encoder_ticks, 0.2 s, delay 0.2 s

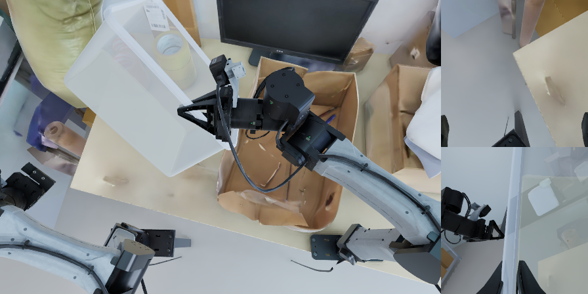R joints 47 87 83 5 -38 31, 237 100 420, 8 100 1, 86 -6 -51, 10. L joints 67 59 85 -86 7 12, 96 484 292, 31 41 -86, 80 -60 0, 98. Camera 2 -4 852, 35 8 -93, 2 -100 -7
2588,3041,2987,2108,1617,2397,10,2808,2717,3015,1067,2126,2185,98

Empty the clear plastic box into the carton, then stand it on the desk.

2660,3118,3092,1969,1707,2179,0,2808,2717,3015,1067,2126,2185,98
